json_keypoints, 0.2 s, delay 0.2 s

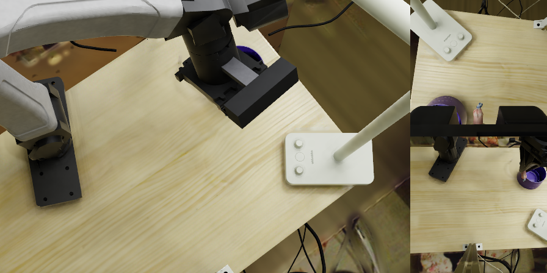R 259 -2 93, 16 -40 -90, -87 -49 6, 11. Camera 197 -228 853, 5 21 -98, 98 -21 0
{"arm": {"points": [239.6, 45.6, 200.9, 272.9, 5.3, 91.7, 245.6, -9.8, 93.4]}}

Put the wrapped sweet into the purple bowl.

{"arm": {"points": [281.6, 85.3, 180.0, 313.3, 46.1, 70.7, 295.9, 36.2, 71.0]}}
